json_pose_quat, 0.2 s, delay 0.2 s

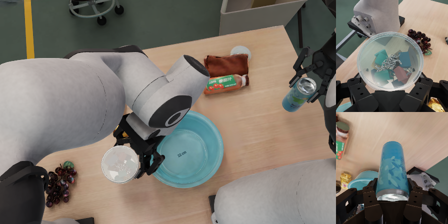R 258 -431 215, -32 49 -81, -84 -55 0, 49. L 166 43 143, -36 57 -74, 85 53 0, 76. Camera -38 -29 992, 36 -6 -93, -17 -99 0
{"right": {"position": [0.258, -0.431, 0.215], "rotation": [0.148, -0.837, 0.451, 0.272], "gripper": 0.049}, "left": {"position": [0.166, 0.043, 0.143], "rotation": [0.317, -0.449, -0.816, -0.176], "gripper": 0.076}}

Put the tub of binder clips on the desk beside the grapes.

{"right": {"position": [0.258, -0.430, 0.215], "gripper": 0.009}, "left": {"position": [0.155, 0.107, 0.097], "rotation": [0.315, -0.451, -0.817, -0.174], "gripper": 0.037}}
